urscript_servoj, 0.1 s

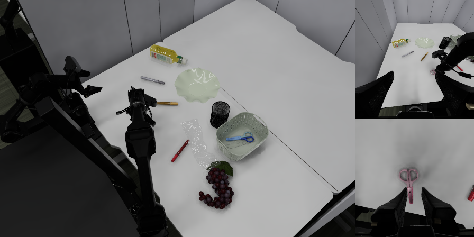R joints 66 139 -112 1 69 38, 206 125 52, 2 1 -100, 42 -91 0, 34. L joints -3 -2 -29 1 66 -2, 96 309 257, 85 -2 -53, 0 -100 3, 100. Camera -105 -611 1259, 32 46 -83, 82 -57 0
servoj([1.1524, 2.4206, -1.9474, 0.0136, 1.1996, 0.6664]) # right
rq_move(169) # right
servoj([-0.0552, -0.0338, -0.5035, 0.0207, 1.1529, -0.0436]) # left
rq_move(0) # left

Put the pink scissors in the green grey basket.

servoj([1.1759, 2.4398, -1.9654, 0.0265, 1.2050, 0.6518]) # right
rq_move(168) # right
